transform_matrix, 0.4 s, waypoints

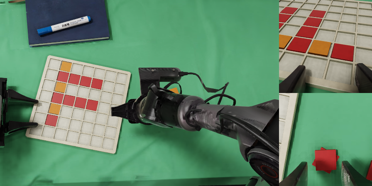R 226 -121 38, 22 0 -97, 3 -100 1, 35. L 229 147 16, 3 -94 -34, -100 -4 2, 50. Camera 2 -6 865, 31 -12 -94, -4 -99 11
right matrix: 0.974 0.030 0.225 0.226 0.031 -1.000 -0.002 -0.121 0.225 0.009 -0.974 0.038; gripper: 0.035
left matrix: 0.030 -0.999 0.035 0.229 -0.343 -0.043 -0.938 0.147 0.939 0.016 -0.344 0.016; gripper: 0.050

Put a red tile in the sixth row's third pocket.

right matrix: 0.974 0.039 0.225 0.221 0.040 -0.999 0.000 -0.123 0.225 0.009 -0.974 0.017; gripper: 0.034
left matrix: 0.039 -0.999 0.031 0.229 -0.445 -0.045 -0.895 0.160 0.895 0.021 -0.446 -0.011
